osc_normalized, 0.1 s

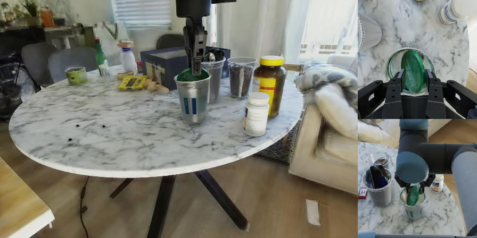R 521 -364 151, 0 0 -100, -68 -73 0, 33. Camera 97 -648 273, 69 56 -46, 60 -79 -5

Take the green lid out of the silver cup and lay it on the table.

[0.001, -0.001, 0.019, 0.000, 0.000, 0.000, 1.00]
